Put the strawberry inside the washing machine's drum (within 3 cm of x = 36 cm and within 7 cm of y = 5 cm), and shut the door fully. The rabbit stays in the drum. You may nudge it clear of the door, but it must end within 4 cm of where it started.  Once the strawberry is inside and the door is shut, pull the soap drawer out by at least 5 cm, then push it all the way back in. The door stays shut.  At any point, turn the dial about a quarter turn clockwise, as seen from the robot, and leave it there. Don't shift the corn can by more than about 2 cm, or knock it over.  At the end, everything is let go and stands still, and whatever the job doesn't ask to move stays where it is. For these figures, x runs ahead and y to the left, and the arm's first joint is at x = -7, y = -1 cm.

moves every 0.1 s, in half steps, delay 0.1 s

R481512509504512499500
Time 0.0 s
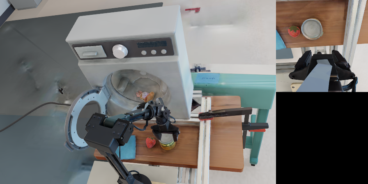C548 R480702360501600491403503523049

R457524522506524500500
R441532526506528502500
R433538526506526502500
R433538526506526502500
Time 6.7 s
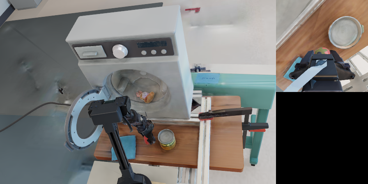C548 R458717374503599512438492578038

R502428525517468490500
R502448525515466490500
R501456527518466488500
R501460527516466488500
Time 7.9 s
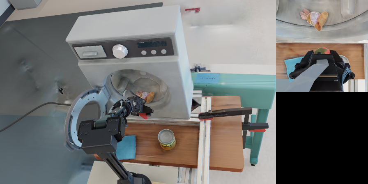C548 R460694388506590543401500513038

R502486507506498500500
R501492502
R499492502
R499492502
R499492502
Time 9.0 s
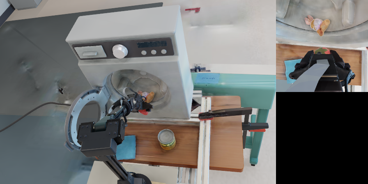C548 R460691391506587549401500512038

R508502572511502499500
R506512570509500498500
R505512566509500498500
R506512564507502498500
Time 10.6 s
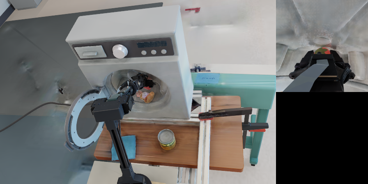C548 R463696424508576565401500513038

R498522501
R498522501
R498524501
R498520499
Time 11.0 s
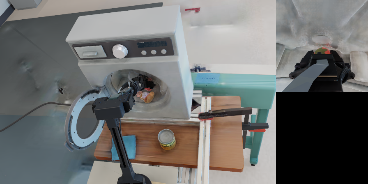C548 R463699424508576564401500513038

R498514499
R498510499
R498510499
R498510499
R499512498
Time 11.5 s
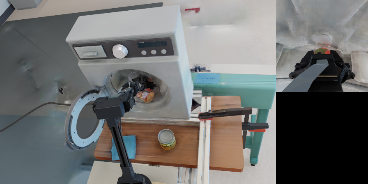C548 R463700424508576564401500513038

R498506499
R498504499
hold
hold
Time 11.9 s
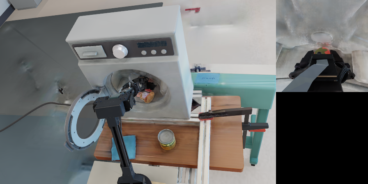C548 R463700424509577564401500513038

R498502499502498501514
R498500499502500501512
R501502498500500500508
hold
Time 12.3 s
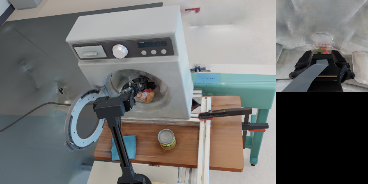C548 R463700425508576565401500513048

hold
hold
R498474485
R494448469
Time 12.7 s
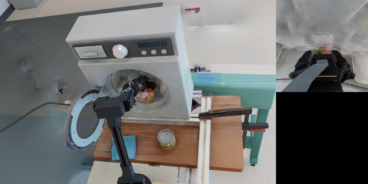C548 R463700424508576565401500512048

R486430451501494496500
R479418437503486490500
R479434432502482486500
R473448437500480485500
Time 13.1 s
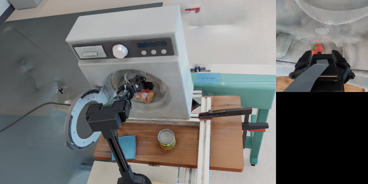C548 R461687413508575565400505508048

R475454440498480483500
R481466462501486488500
R469456453502482486500
R457442429497474479500
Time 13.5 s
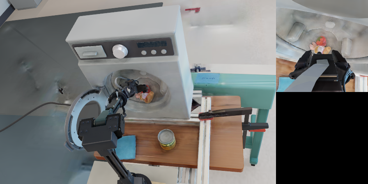C548 R457681402509577563401516495048

R438424428500470477500
R428418437500470477500
R420420442497470479500
R417420445499470479500
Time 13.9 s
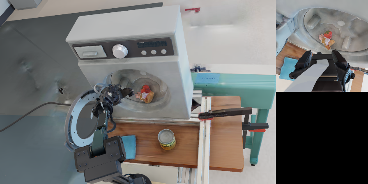C548 R445669388511580559408531475048

R415418447501470480500
R415418447501470480500
R415418445499470479500
R415420445499470481500
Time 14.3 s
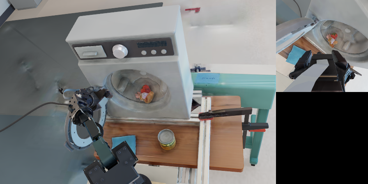C548 R430654377514580558421544458048

R408428455499468481500
R401436466499468479500
R406464494499470481500
R417492517498476485500
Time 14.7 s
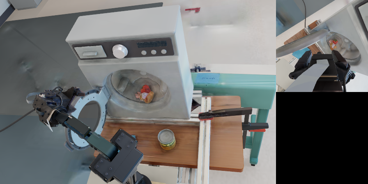C548 R413641371511579560436552443048

R428502529496484484500
R456502519499490489500
R456514517499486489500
R448522524498482485500
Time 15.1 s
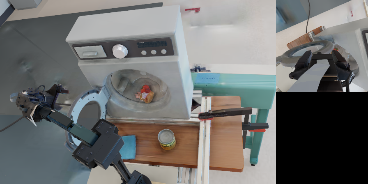C548 R403642376512580559446555437048

R442526524498482485500
R463546515498482483500
R484564506500480485500
R494566500499482487500
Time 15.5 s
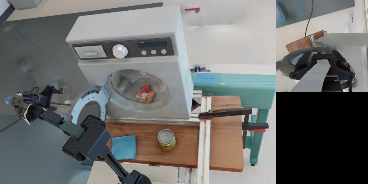C548 R395649380511579560459558430048

R520560489496482482500
R542550482497480481500
R533530484499486487500
R544500483503490495500
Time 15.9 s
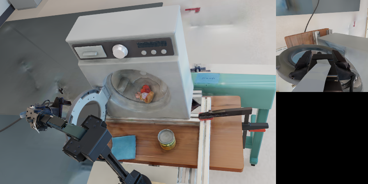C548 R399662377514580558475559424048

R559494478504488493500
R552494483503492495500
R554492490509496496500
R569492491516498496500
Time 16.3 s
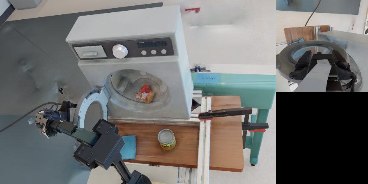C548 R408662373512578561483562424048

R577494489518500496500
R579492498519502497500
R580492504521504499500
R583492505521506499500
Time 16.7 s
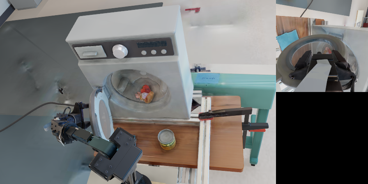C548 R422662372513570570489571431048

R583492514521506497500
R581492521521506499500
R580494525521506499500
R580494534521506497500
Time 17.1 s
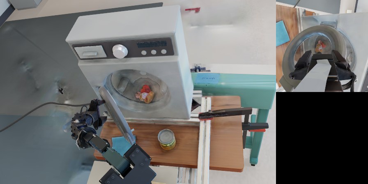C548 R435662376514559579489580442048

R579496539520508495500
R563496529514510495500
R554498529513508499500
R547498535513504497500
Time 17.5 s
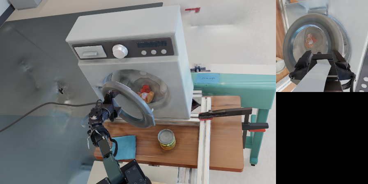C548 R446660383515548586491588453048

R539500525509506498500
R531504523504506499500
R524500525507502498500
R524502521505504497500
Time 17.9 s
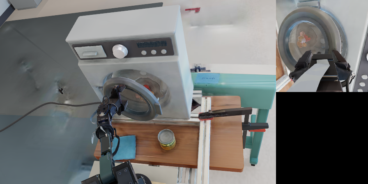C548 R451660388517543589492590458048

R520502518502504499500
R516500517504502499500
R517500515
R513500512502502499500
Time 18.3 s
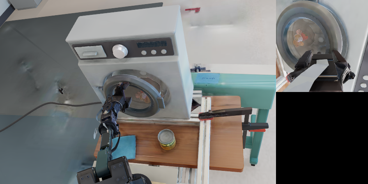C548 R454661390518541589492591460048

R511498511504502499500
R511498513
R513498514504502499500
R510498509
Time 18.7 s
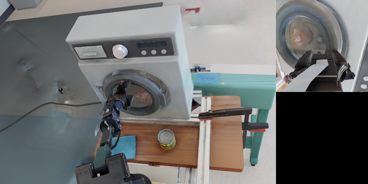C548 R456661393519538591493592463048

R507500504
R503498503
R504498501
R504498501
R504498501
hold
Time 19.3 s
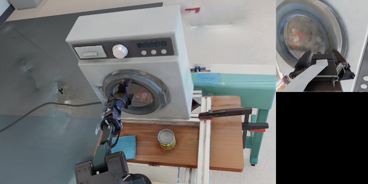C548 R456661393519538591492593463048

hold
R489476489500500500494
R477454477502500499494
R448430494516498500487
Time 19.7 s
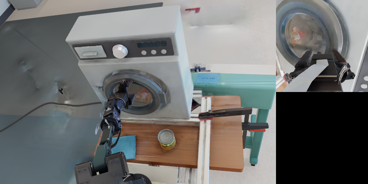C548 R457658391522539589493592461043

R420414512530494497487
R408416521530492496488
R407422523529490493493
R415436523524492494500
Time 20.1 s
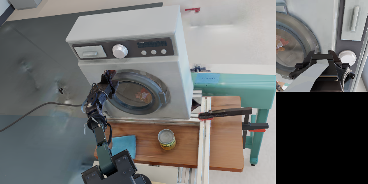C548 R444640395524518595496598482028

R425444519520494495500
R438454517518494496500
R444460516516494496500
R463474521509496496500
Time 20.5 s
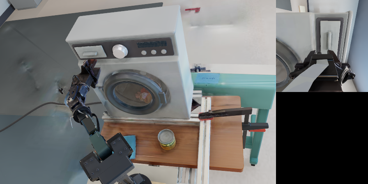C548 R433629400523504597499600496027

R475486524504496499500
R485494519
R493498517
R496500515
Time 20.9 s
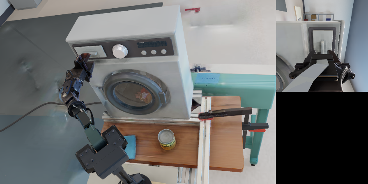C548 R430627404522502598500600498027

R500502516
R501504513
R499502510
R499500512
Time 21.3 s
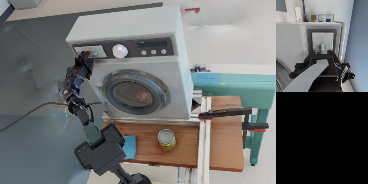C548 R430627407522502598500600498027

R500500515
R500502508
hold
hold
